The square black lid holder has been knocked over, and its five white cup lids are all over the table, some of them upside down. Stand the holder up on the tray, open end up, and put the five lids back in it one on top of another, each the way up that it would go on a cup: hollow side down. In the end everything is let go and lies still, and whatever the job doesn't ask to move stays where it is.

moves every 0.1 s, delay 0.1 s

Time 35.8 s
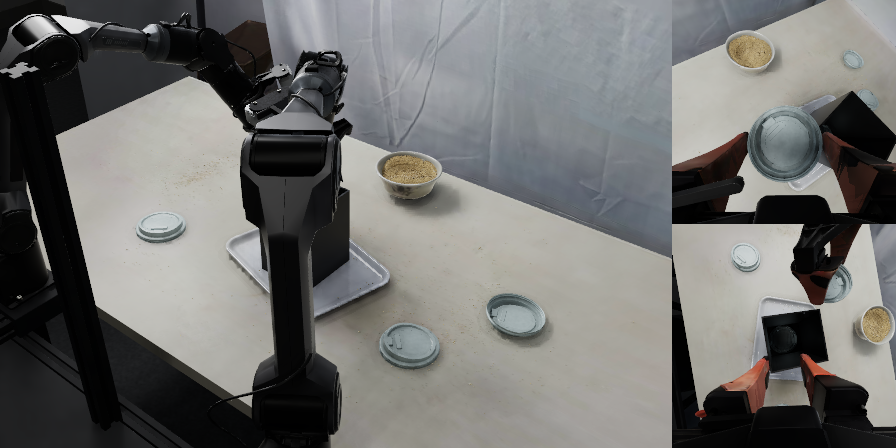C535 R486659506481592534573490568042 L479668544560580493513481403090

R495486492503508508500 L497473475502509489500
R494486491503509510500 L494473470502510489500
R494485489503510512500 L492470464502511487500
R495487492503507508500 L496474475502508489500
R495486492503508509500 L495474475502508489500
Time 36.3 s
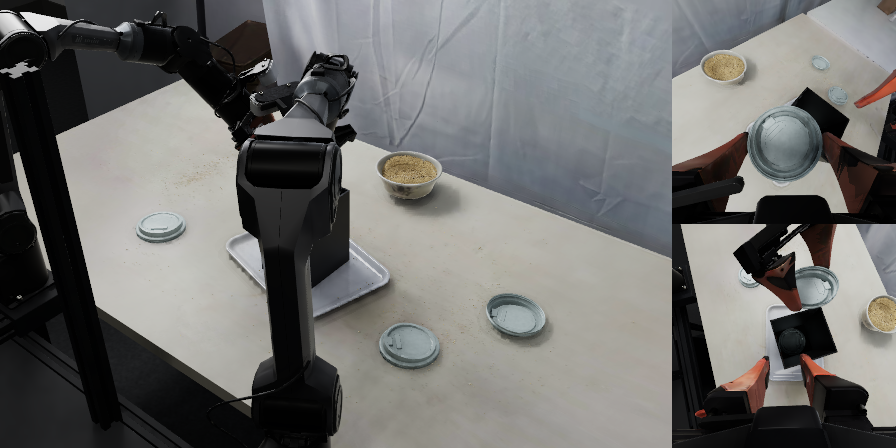C535 R484655502473589537581499559042 L477660532568572485498482402090

R494486490503509510500 L493473471503509488500
R494485488503510512500 L492471466503510486500
R493483488503511512500 L491469463503511484500
R493483488503511513500 L491469463504511484500
R493483488503511512500 L492471466504510484500
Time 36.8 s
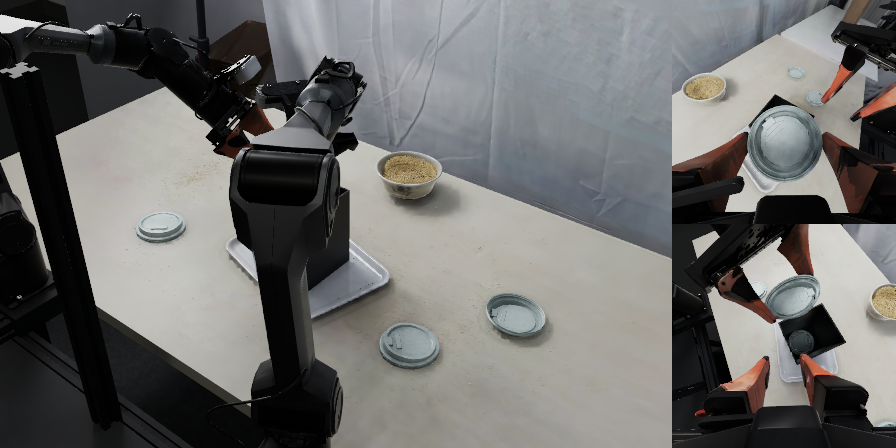C535 R482651497466584543587511548042 L473652518576561477482486403090

R493484488503511513500 L491471466504510484500
R492483487503511514500 L490471465504510483500
R493484488503510513500 L491473467504509484500
R493484488504510513500 L490473466504509484500
R493484487504511513500 L489473465504510483500
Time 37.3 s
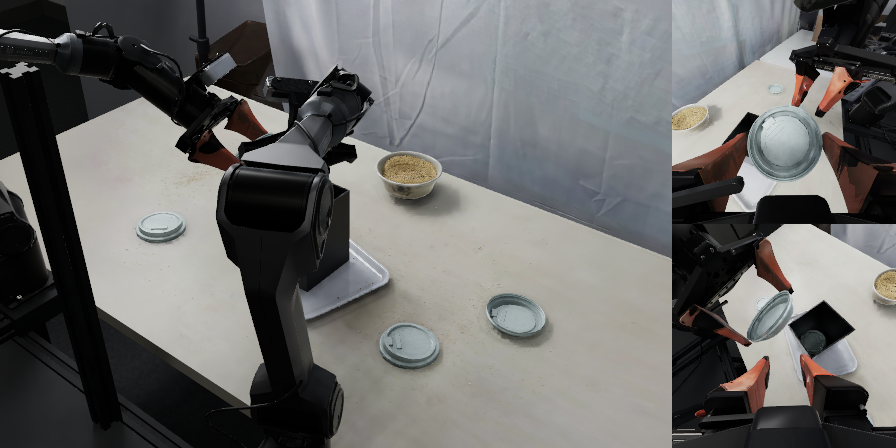C535 R479646491457575551590528534042 L468644502583547468466497406090

R493485489503510512500 L490475469503509485500
R493484488503510513500 L489475468503509484500
R493483487504511514500 L488474466503509483500
R493485488504510513500 L488476469504509484500
R492483487504511514500 L493481481502505489500
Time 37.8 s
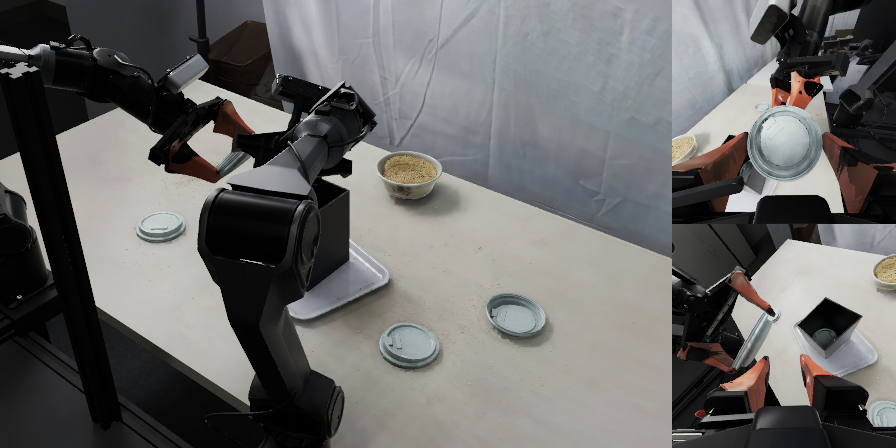C535 R476642486453565560587544522042 L464637489585533459454509412090

R492481485504512516500 L497487492501502493500
R491480483505513519500 L500490498500500496500
R490479482506513520500 L500491500500500496500
R490479482507513520500 L500491500500500497500
R491479482507512520500 L500491499500500497500
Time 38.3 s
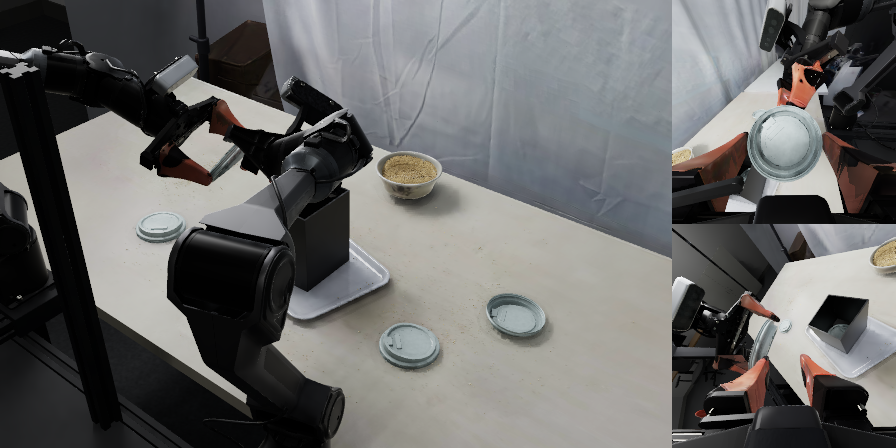C535 R472635478450548572576565509042 L464636488586531459454510412090

R492480483508511518500 L500492500
R492482485507509516500 L500494500
R493484487506507513500 L500495500
R495489491504505509500 L501496500
R496491493504504507500 L501497500
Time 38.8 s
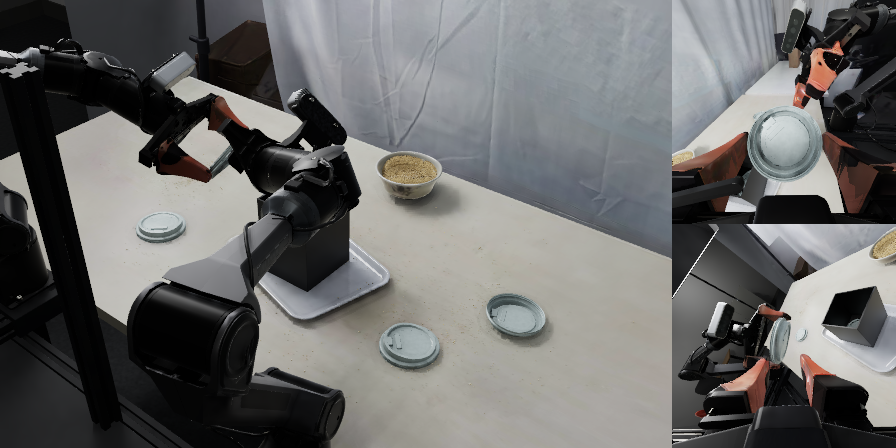C535 R470630474451534580563577506042 L464635488586530459454511412090

R497491493504504507500
R497491493504504507500
R496491492504503507500
R496491492504503507500
R496491493504503506500
